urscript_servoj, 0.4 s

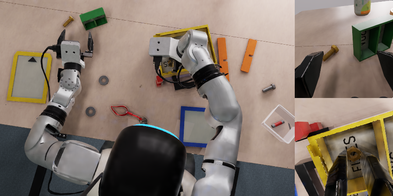R joints -92 -15 75 49 16 28 73, 333 20 54, -6 25 -97, 98 20 -1, 17. L joints -3 46 -11 9 -41 -10 21, 331 315 46, 95 27 -16, 25 -96 -12, 70. Camera 56 7 920, 17 6 -98, 30 -95 0
servoj([-1.6106, -0.2581, 1.3102, 0.8624, 0.2856, 0.4851, 1.2667]) # right
rq_move(203) # right
servoj([-0.0555, 0.8061, -0.1834, 0.1587, -0.7215, -0.1738, 0.3585]) # left
rq_move(38) # left

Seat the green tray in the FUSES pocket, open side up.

servoj([-1.6726, -0.5157, 1.2503, 0.5196, 0.3621, 0.7421, 1.3102]) # right
rq_move(255) # right
servoj([-0.2136, 0.5652, -0.2810, 0.1073, -0.6031, -0.0602, 0.7773]) # left
rq_move(181) # left
